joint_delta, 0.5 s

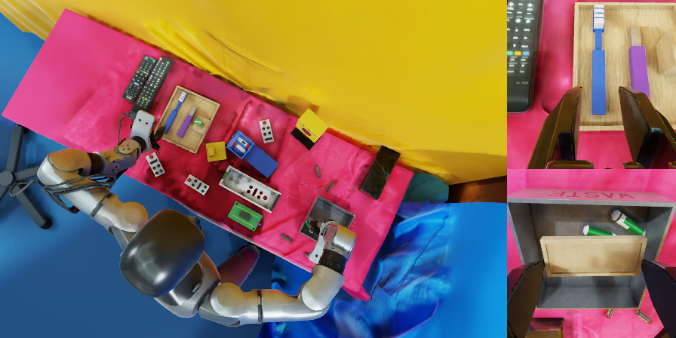R joints -83 -66 75 28 -85 -70 0, 290 -255 69, 7 2 -100, -17 99 0, 71. L joints -75 112 -124 -28 -101 -25 19, 227 315 76, 71 15 -69, 21 -98 1, 28. Camera 184 -74 1131, 11 8 -99, 62 -78 0

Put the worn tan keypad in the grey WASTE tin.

R519513502507497523505460 L500500500500500500500499
